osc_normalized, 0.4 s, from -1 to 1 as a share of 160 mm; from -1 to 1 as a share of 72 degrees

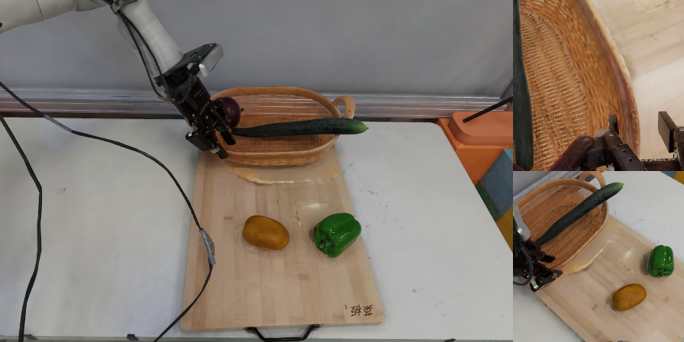R 587 69 106, 2 -53 -85, -100 -4 1, 43. Camera 97 -188 629, 63 24 -74, 36 -93 1

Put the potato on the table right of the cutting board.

[-0.337, -0.186, 0.098, -0.059, -0.055, -0.016, -0.91]
